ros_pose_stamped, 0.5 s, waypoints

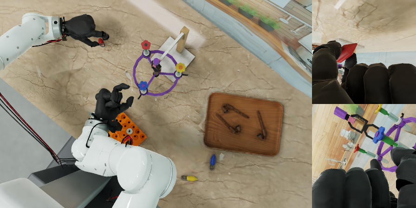R 425 40 186, 82 -50 -28, -52 -85 0, 26, tips -29 -116 187, -10 -154 199, -24 -119 109, -11 -114 98, 0 -120 88. L 520 259 75, -2 -67 -74, 94 -26 21, 15, tips -35 140 199, -28 156 191, -32 128 106, -16 126 95, -5 130 83. Camera 352 -123 1292, 9 6 -99, 61 -79 0
right_pose: {position: {x: 0.4246, y: 0.0402, z: 0.1862}, orientation: {x: 0.769, y: -0.217, z: 0.579, w: 0.164}}
right_gripper: {position: 0.0261}
right_thumb: {thumb_x: -0.0285, thumb_y: -0.1161, thumb_z: 0.1871}
right_index: {index_x: -0.0102, index_y: -0.1540, index_z: 0.1989}
right_middle: {middle_x: -0.0241, middle_y: -0.1191, middle_z: 0.1085}
right_ring: {ring_x: -0.0112, ring_y: -0.1136, ring_z: 0.0984}
right_little: {little_x: 0.0000, little_y: -0.1203, little_z: 0.0883}
left_pose: {position: {x: 0.5197, y: 0.2591, z: 0.0751}, orientation: {x: 0.766, y: 0.535, z: -0.214, w: 0.287}}
left_gripper: {position: 0.0154}
left_thumb: {thumb_x: -0.0354, thumb_y: 0.1397, thumb_z: 0.1986}
left_index: {index_x: -0.0285, index_y: 0.1556, index_z: 0.1909}
left_middle: {middle_x: -0.0321, middle_y: 0.1281, middle_z: 0.1056}
left_ring: {ring_x: -0.0158, ring_y: 0.1260, ring_z: 0.0950}
left_little: {little_x: -0.0052, little_y: 0.1303, little_z: 0.0831}

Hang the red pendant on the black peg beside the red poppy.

right_pose: {position: {x: 0.4246, y: 0.0402, z: 0.1862}, orientation: {x: 0.769, y: -0.217, z: 0.578, w: 0.164}}
right_gripper: {position: 0.0282}
right_thumb: {thumb_x: -0.0278, thumb_y: -0.1165, thumb_z: 0.1870}
right_index: {index_x: -0.0102, index_y: -0.1539, index_z: 0.1989}
left_pose: {position: {x: 0.5965, y: 0.1803, z: 0.0841}, orientation: {x: 0.547, y: 0.625, z: -0.337, w: 0.444}}
left_gripper: {position: 0.0000}
left_thumb: {thumb_x: -0.0355, thumb_y: 0.1396, thumb_z: 0.1986}
left_index: {index_x: -0.0285, index_y: 0.1557, index_z: 0.1909}
